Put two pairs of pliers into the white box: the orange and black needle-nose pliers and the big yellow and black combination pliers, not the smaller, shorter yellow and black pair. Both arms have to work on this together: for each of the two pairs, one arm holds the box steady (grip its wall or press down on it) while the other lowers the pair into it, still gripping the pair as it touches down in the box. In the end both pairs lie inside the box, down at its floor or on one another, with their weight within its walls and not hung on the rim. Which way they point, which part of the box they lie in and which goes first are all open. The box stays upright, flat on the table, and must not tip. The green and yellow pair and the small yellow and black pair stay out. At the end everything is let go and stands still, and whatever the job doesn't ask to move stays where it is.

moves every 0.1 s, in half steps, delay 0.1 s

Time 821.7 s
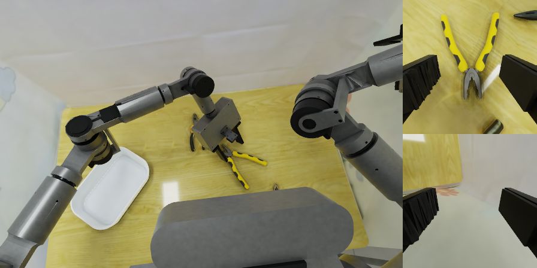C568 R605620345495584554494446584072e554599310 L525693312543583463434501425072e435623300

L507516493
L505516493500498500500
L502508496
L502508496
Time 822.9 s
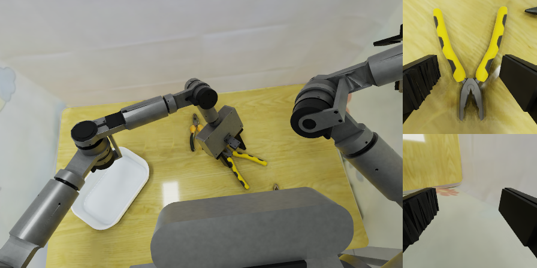C568 R605620345495584554494446584072e554599310 L528700309543583464435501424072e436627299

L502506498
L502506498
L500504498
L500504498
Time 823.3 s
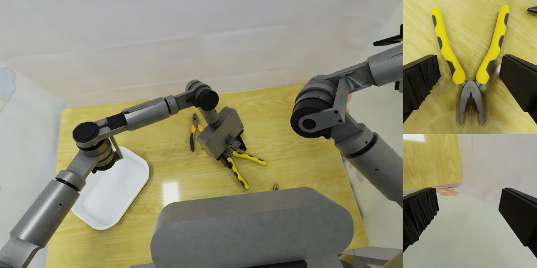C568 R605620345495584554494446584072e554599310 L528701309543583464435501424072e437628298

L502504498
L502504498
L502504498
L502504498
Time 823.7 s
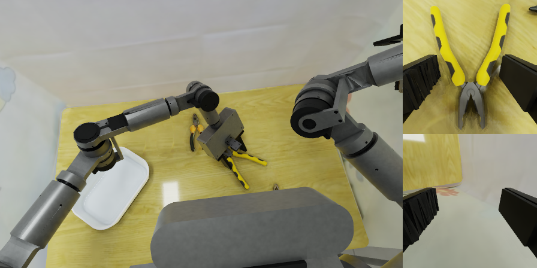C568 R605620345495584554494446584072e554599310 L529702309543583464435501424072e437628298

L500504498
hold
L500504498
L502504498
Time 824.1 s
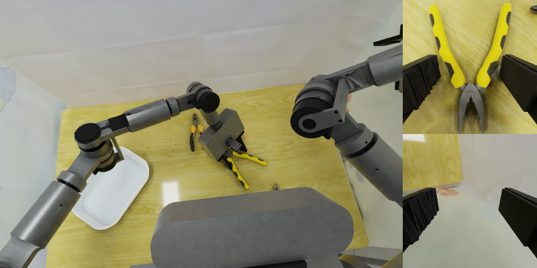C568 R605620345495584554494446584072e554599310 L529702308543583464435501424072e437628298

L502504498
hold
L500502500500500500460
L500502500500500500460
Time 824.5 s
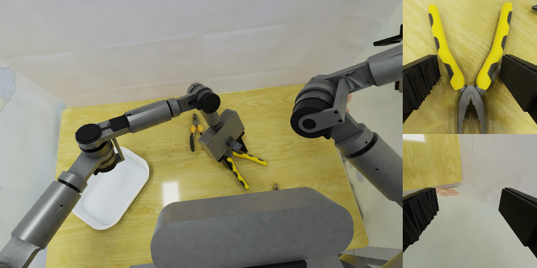C568 R605620345495584554494446584072e554599310 L529703308544583464435501424061e438629298

L498500502500500502460
L498496500500500500462
L500498500500500500463
L500500500500500500463
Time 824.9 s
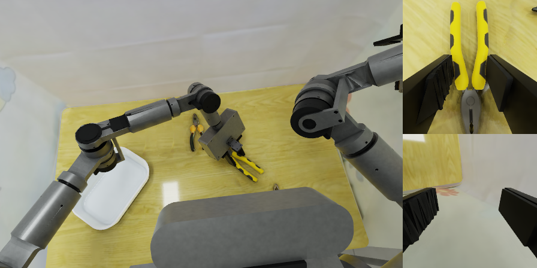C568 R605620345495584554494446584072e554599310 L529702308544583464436501424039e438628298

hold
hold
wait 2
L498500500500500500516
L500500500500500500516
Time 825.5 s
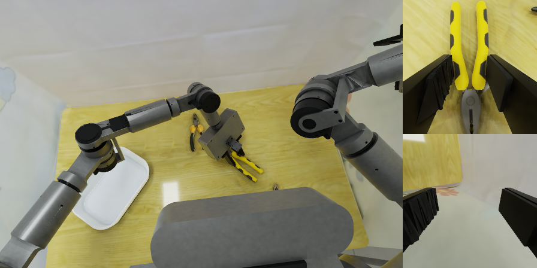C568 R605620345495584554494446584072e554599310 L529702308543583464435501424042e438628298

L500500500500500500509
hold
hold
hold
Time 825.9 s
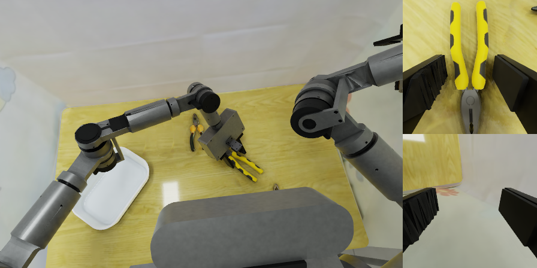C568 R605620345495584554494446584072e554599310 L529702308543583464435501424055e437628298

hold
L502502500
L502504500
L500504498500498500500
L502504498
L502506498
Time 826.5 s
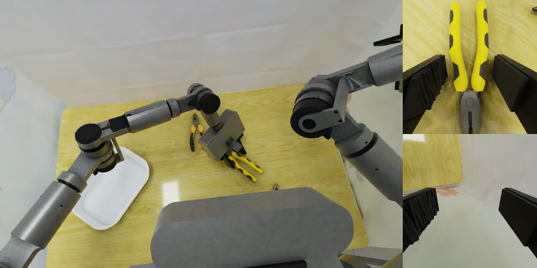C568 R605620345495584554494446584072e554599310 L530703308544583464436501423055e437629298

L502504498
L502504498500498500500
L502502500500498500460
L500502500500500500460
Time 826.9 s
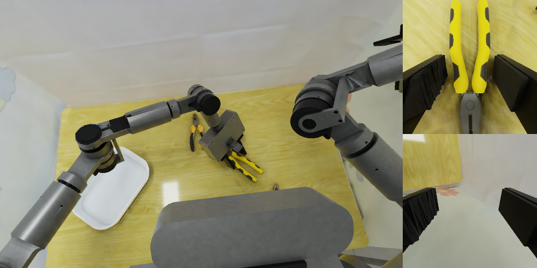C568 R605620345495584554494446584072e554599310 L530703308544583465437501423049e437629298

L500500498500500500460
L500500500500500500460
L500502500500500500460
hold
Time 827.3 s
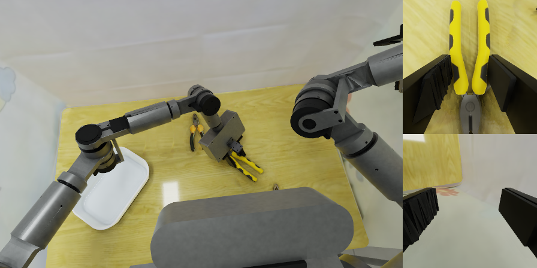C568 R605620345495584554494446584072e554599310 L530703308544582465437501423042e437629298

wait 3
L500488500
L500476500
L500472502
L502470502
L502474500
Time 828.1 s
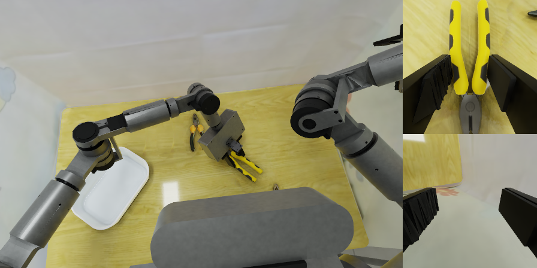C568 R605620345495584554494446584072e554599310 L529700307543583465436500423042e436627299

L500476500
L500474502
L502470502
L502470500
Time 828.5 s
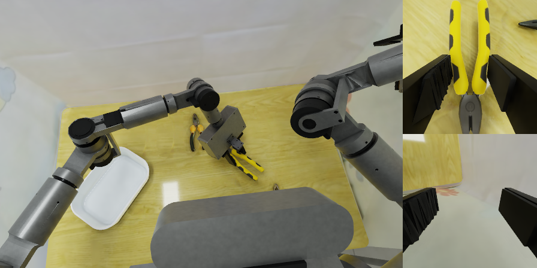C568 R605620345495584554494446584072e554599310 L529695307543583465436500423042e435625300

L502476500
L500488500
hold
hold
